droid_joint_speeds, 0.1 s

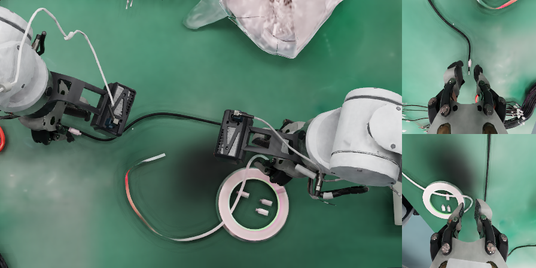R joints -29 -53 3 -111 -36 2 68, 296 -32 43, 8 28 -96, 97 -26 0, 24. L joints -5 -35 38 -93 62 -43 -6, 345 265 33, -9 -29 -95, -96 29 0, 23. Camera 155 189 866, 21 -15 -97, -2 -99 15

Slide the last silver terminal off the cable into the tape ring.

[0.05, -0.09, 0.04, 0.24, 0.06, -0.14, -0.04, 0.80, -0.27, -0.08, 0.39, 0.05, -0.04, 0.13, 0.22, 0.80]
